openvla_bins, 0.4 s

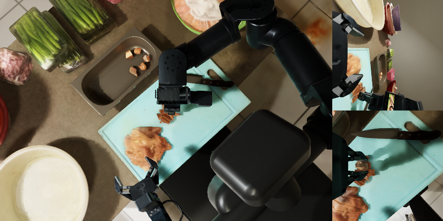R 19 -19 990, -1 15 99, -3 99 -15, 32. L -120 173 857, -53 -76 37, 84 -54 10, 107. Camera 1012, 0 -16 -99

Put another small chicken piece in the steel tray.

129 129 128 128 129 128 47 128 128 128 128 128 128 255
